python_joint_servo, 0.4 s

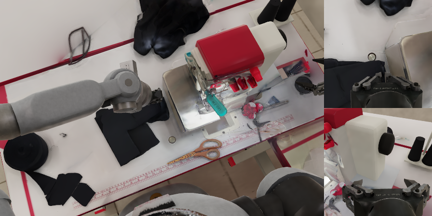R joints -117 40 86 84 32 -8 -70, 299 -593 146, 71 39 -58, 48 -88 0, 102. L joints 163 72 -97 -95 -155 13 -43, 410 -133 50, 12 -37 -92, -24 -91 34, 9. Camera 85 -16 978, 30 -12 -95, -37 -93 0
right.servo_j([-2.034, 0.703, 1.499, 1.459, 0.551, -0.145, -1.221])
right.gripper.move(0.102)
left.servo_j([2.840, 1.260, -1.696, -1.653, -2.712, 0.219, -0.747])
left.gripper.move(0.009)

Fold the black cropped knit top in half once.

left.servo_j([2.840, 1.261, -1.694, -1.647, -2.710, 0.220, -0.746])
left.gripper.move(0.000)
